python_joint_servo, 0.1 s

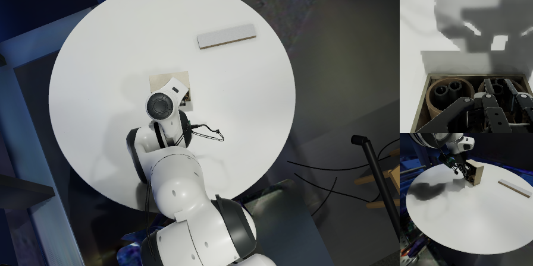R joints 18 19 -19 -128 6 165 12, 631 -34 44, 35 -10 -93, 26 97 -1, 18. Camera 203 19 1212, 23 -10 -97, -38 -92 0
arm.servo_j([0.307, 0.333, -0.329, -2.242, 0.097, 2.882, 0.206])
arm.gripper.move(0.018)

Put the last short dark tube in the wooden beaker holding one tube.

arm.gripper.move(0.004)
